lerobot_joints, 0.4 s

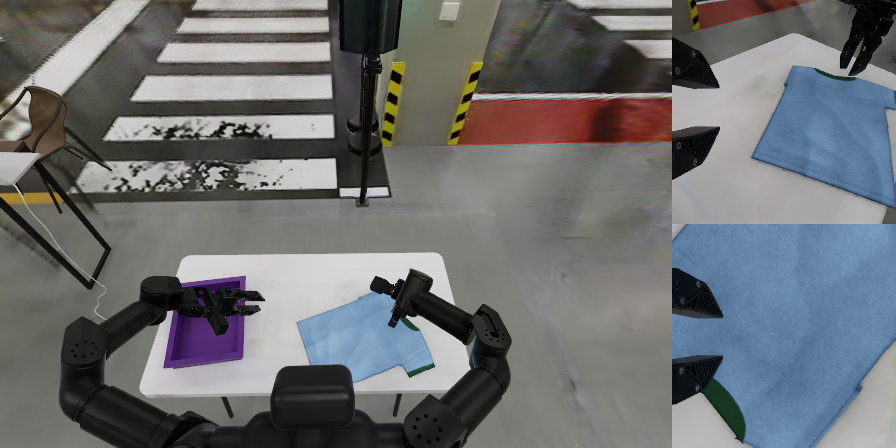R joints -78 -53 89 -97 -36 65 42, 473 -284 79, 5 9 -99, 88 -47 0, 35. L joints 60 115 38 -92 1 -39 -12, 475 199 225, 30 -72 -63, -47 46 -75, 35. Camera -105 -48 1313, 65 -2 -76, -2 -100 0
{"right_j1.pos": -77.5, "right_j2.pos": -52.5, "right_j3.pos": 89.3, "right_j4.pos": -96.8, "right_j5.pos": -35.5, "right_j6.pos": 65.3, "right_j7.pos": 42.3, "right_grip.pos": 34, "left_j1.pos": 60.2, "left_j2.pos": 114.5, "left_j3.pos": 38.0, "left_j4.pos": -91.9, "left_j5.pos": 1.3, "left_j6.pos": -39.4, "left_j7.pos": -12.2, "left_grip.pos": 34}

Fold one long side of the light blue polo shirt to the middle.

{"right_j1.pos": -82.4, "right_j2.pos": -38.3, "right_j3.pos": 101.2, "right_j4.pos": -85.3, "right_j5.pos": -18.7, "right_j6.pos": 43.9, "right_j7.pos": 51.3, "right_grip.pos": 35, "left_j1.pos": 60.2, "left_j2.pos": 114.5, "left_j3.pos": 38.0, "left_j4.pos": -91.9, "left_j5.pos": 1.3, "left_j6.pos": -39.4, "left_j7.pos": -12.2, "left_grip.pos": 35}
